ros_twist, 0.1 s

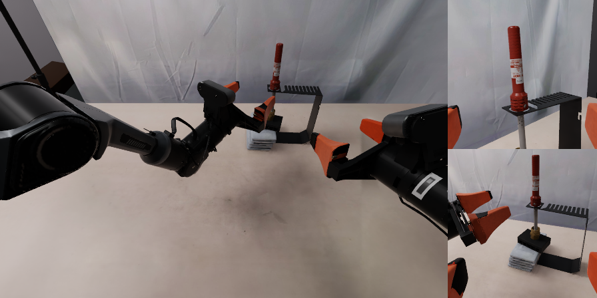R 264 -212 247, 93 30 -21, 31 -95 0, 99. L 453 -79 208, 71 -68 20, -69 -72 2, 99. Camera -15 -9 493, 71 -1 -71, -1 -100 0

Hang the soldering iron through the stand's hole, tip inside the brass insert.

right_twist: {linear: {x: 0.000, y: 0.000, z: 0.000}, angular: {x: 0.00, y: 0.00, z: 0.00}}
right_gripper: {position: 0.100}
left_twist: {linear: {x: -0.001, y: 0.003, z: -0.002}, angular: {x: 0.00, y: 0.00, z: 0.00}}
left_gripper: {position: 0.100}
